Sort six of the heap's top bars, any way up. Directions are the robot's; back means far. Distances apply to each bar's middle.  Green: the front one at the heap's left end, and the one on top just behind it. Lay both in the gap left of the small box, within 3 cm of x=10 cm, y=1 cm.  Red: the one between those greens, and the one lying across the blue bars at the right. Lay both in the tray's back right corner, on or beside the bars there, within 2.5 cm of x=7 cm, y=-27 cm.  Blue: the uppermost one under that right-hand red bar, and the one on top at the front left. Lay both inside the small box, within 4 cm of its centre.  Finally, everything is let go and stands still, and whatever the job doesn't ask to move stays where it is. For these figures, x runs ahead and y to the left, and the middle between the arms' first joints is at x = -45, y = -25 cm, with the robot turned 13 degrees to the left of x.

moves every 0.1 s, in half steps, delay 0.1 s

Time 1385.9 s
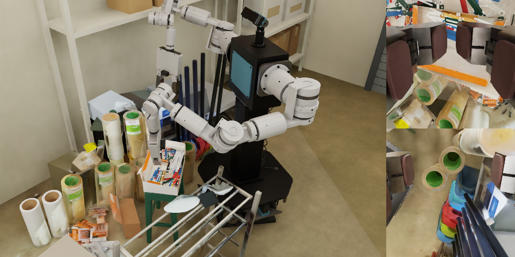C534 R461760712490599496421495561101e461665795 L455791601500592539497539408024e530716541

hold
hold
hold
L495518513e498510514
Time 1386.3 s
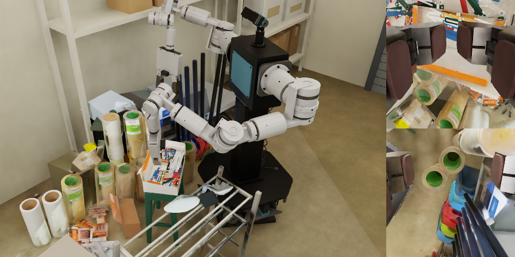C534 R461760712490599496421495561101e461665795 L455791601500592539497539408024e529716542

L481562544495502503500e491530555
L476608582490504502500e489550600
L485632604487506501500e493558627
L501622601487506501500e504552622
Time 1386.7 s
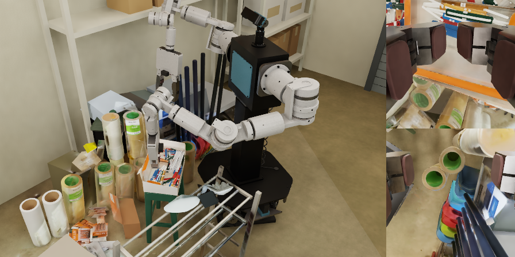C534 R461760712490599496421495561101e461665795 L451807611499594533495533406024e528722553

L510580573492506502500e508536583
L509532533e504514536
L503506507
hold
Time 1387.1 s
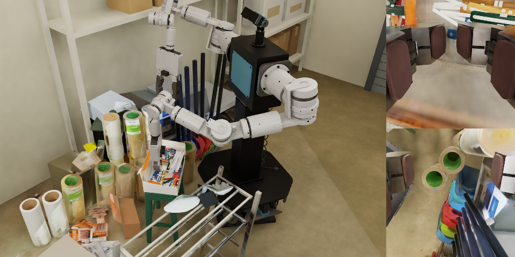C534 R461760712490599496421495561101e461665795 L452821624499596529492529405024e529729568

hold
hold
hold
hold
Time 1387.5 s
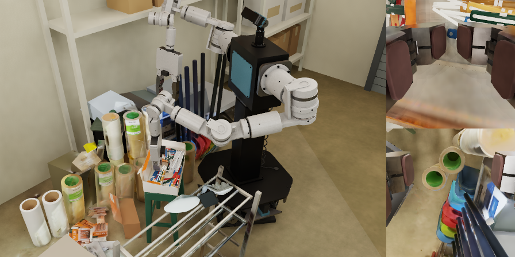C534 R461760712490599496421495561101e461665795 L452820623499596529492529405023e529729568

hold
hold
hold
hold
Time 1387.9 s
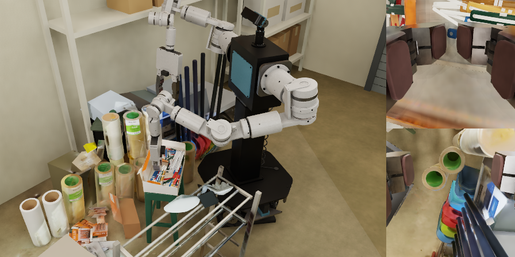C534 R461760712490599496421495561101e461665795 L451820623499596529492529405023e529729568

hold
hold
hold
hold
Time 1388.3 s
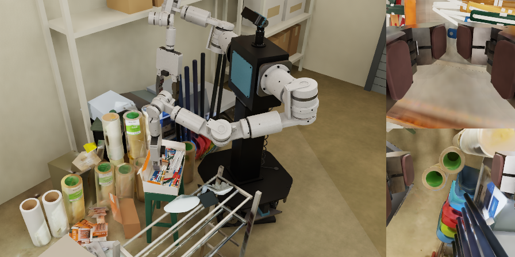C534 R461760712490599496421495561101e461665795 L451820623499596529492529405023e529729568

hold
hold
hold
hold
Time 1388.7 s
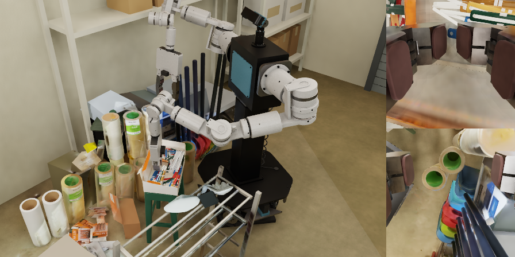C534 R461760712490599496421495561101e461665795 L451820623499596529492529405022e529729568

hold
hold
hold
hold
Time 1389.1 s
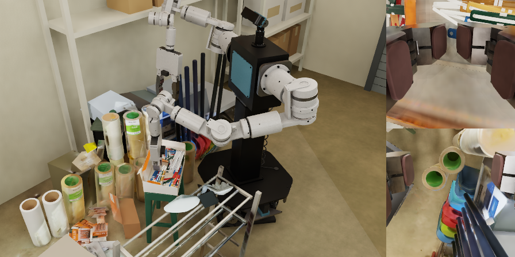C534 R461760712490599496421495561101e461665795 L451820623499596529492529405022e529729568

hold
hold
hold
hold
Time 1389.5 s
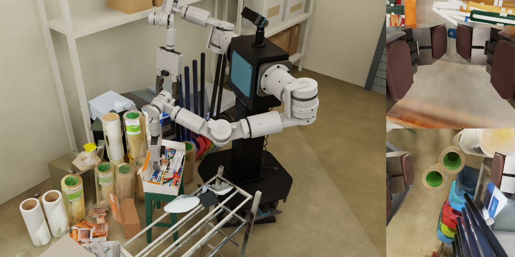C534 R461760712490599496421495561101e461665795 L451820623499596529492529405022e529729568

hold
hold
hold
hold
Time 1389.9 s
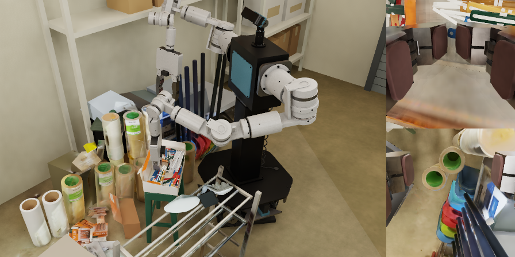C534 R461760712490599496421495561101e461665795 L451820623499596529492529405022e529729568

hold
hold
hold
hold
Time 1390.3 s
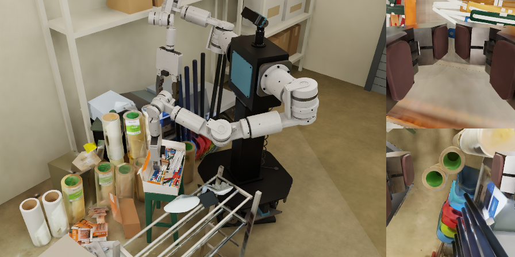C534 R461760712490599496421495561101e461665795 L451820623499596529492529405022e529729568

hold
hold
hold
hold
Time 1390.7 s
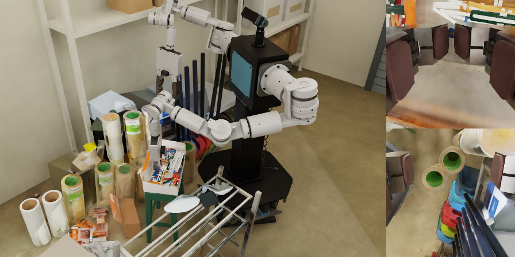C534 R461760712490599496421495561101e461665795 L451820623499596529492529405022e529729568

hold
hold
hold
hold
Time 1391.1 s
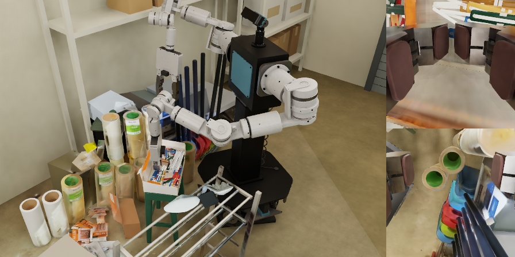C534 R461760712490599496421495561101e461665795 L451820623499596529492529405022e529729568

hold
hold
hold
hold
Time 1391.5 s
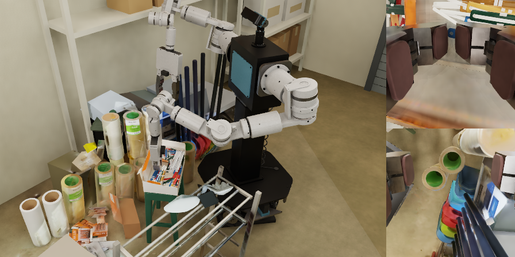C534 R461760712490599496421495561101e461665795 L451820623499596529492529405023e529729568

hold
hold
hold
hold
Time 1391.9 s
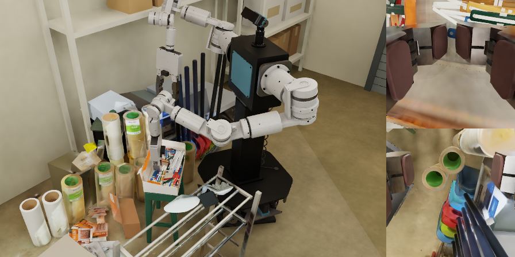C534 R461760712490599496421495561101e461665795 L451820623499596529492529405023e529729568

hold
hold
hold
hold
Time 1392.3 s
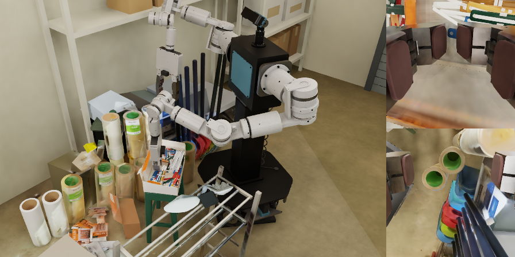C534 R461760712490599496421495561101e461665795 L451820623499596529492529405024e529729568

hold
hold
hold
hold
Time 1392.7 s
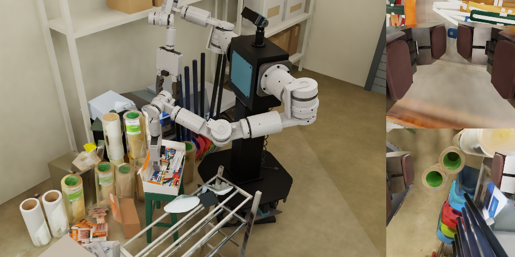C534 R461760712490599496421495561101e461665795 L451820623499596529492529405024e529729568

hold
hold
hold
hold
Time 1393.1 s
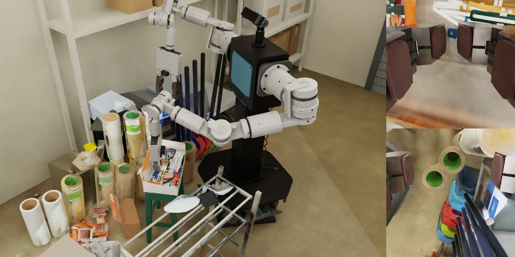C534 R461760712490599496421495561101e461665795 L451820623499596529492529405024e529729568

hold
hold
L499500503
L500502504
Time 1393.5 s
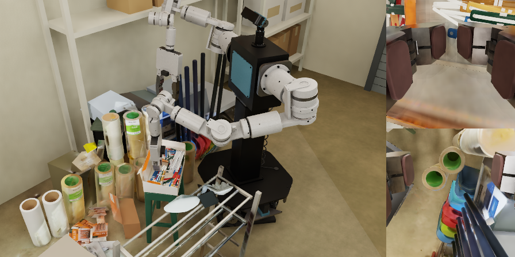C534 R461760712490599496421495561101e461665795 L451820623499596529492529405024e529729568

L502502504
L502500504e496490491
L501500506e493488490
L499500503
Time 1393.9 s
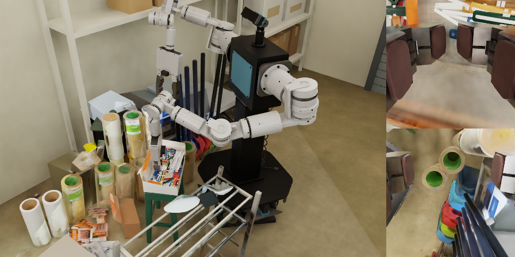C534 R461760712490599496421495561101e461665795 L452821624499596529492529405024e529729568

L499500503
L500500504
L500500504
L500500504
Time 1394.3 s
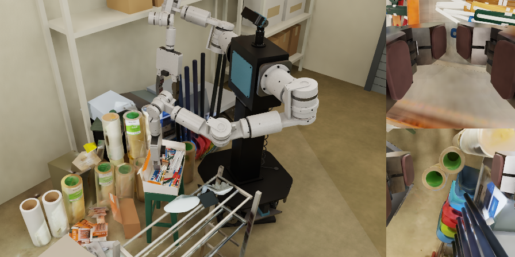C534 R461760712490599496421495561101e461665795 L452821625499596529492528404023e529728567

L500500504
L501500506
L501500506
L500500504
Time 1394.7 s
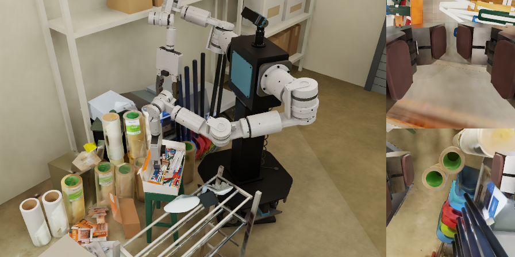C534 R461760712490599496421495561101e461665795 L452821626499596529492529405023e529728568

L500500504
L501500506
L500500504
L500500504e496492497
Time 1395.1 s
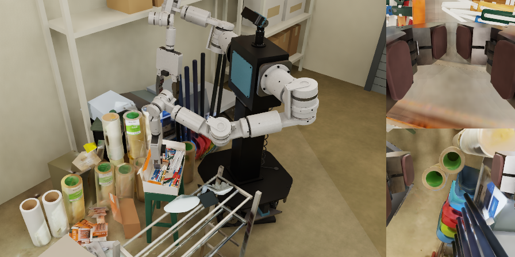C534 R461760712490599496421495561101e461665795 L452821627499596529492529405022e529728568

L500500504e496492497
L501500502
L500500504
L501500506
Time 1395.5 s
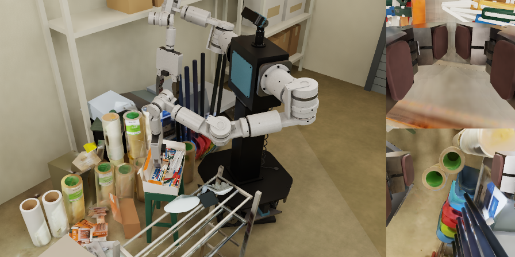C534 R461760712490599496421495561101e461665795 L452821628499596529492529405022e528728568

L500500504
L500500504
L500500504
hold
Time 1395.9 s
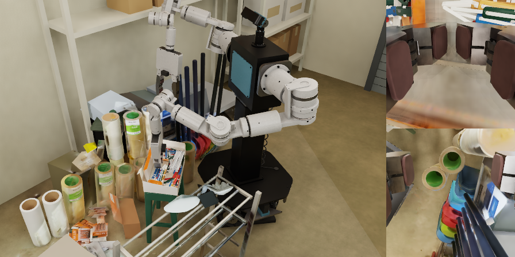C534 R461760712490599496421495561101e461665795 L452821628499596529492529405023e528728568

hold
hold
hold
hold
